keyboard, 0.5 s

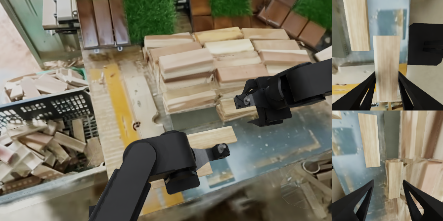R 274 486 265, -20 96 18, -22 -22 95, 67. L 93 525 107, 21 98 5, 26 -1 -97, 47. Camera 583, 11 89 45, 99 -12 0

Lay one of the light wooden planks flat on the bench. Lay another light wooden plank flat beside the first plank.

R> d25 r1 w22 k1 z2 L> d57 f6 w4 x13
